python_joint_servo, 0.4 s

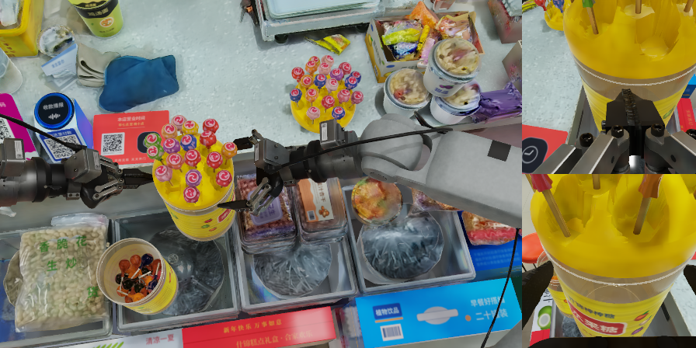R joints -118 -39 89 113 97 -10 -26, 425 80 125, 15 89 -43, 99 -16 -1, 100. L joints 115 14 -91 -95 -69 18 73, 437 195 134, 10 -83 -55, -99 -13 1, 0. Camera 105 51 925, 37 -5 -93, -14 -99 0
right.servo_j([-2.063, -0.684, 1.547, 1.975, 1.698, -0.182, -0.452])
right.gripper.move(0.100)
left.servo_j([1.999, 0.246, -1.592, -1.662, -1.210, 0.308, 1.266])
left.gripper.move(0.000)

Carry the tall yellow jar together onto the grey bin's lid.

right.servo_j([-2.157, -0.731, 1.524, 1.987, 1.646, -0.088, -0.375])
left.servo_j([2.073, 0.237, -1.549, -1.645, -1.184, 0.189, 1.266])
